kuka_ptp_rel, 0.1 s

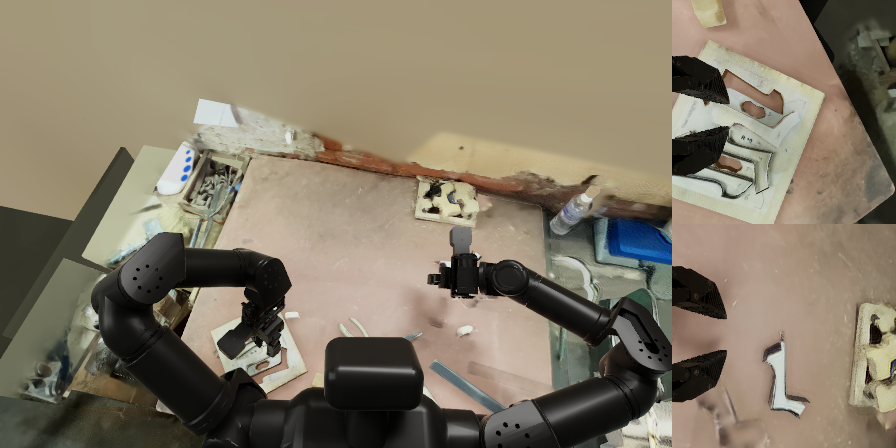R joints -94 -70 99 -123 -146 28 -67, 418 -240 88, 33 -1 -94, -3 -100 0, 38. L joints 33 144 21 -132 -29 -52 -28, 208 253 82, -22 13 -97, 59 80 -2, 27. Camera -22 36 1176, 49 3 -87, 4 -100 -1

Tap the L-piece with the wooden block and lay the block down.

R: GRIP(38.4)
L: PTP_REL {A1 1.03, A2 2.58, A3 -0.50, A4 1.78, A5 5.17, A6 1.13, A7 -0.82}
L: GRIP(28.8)
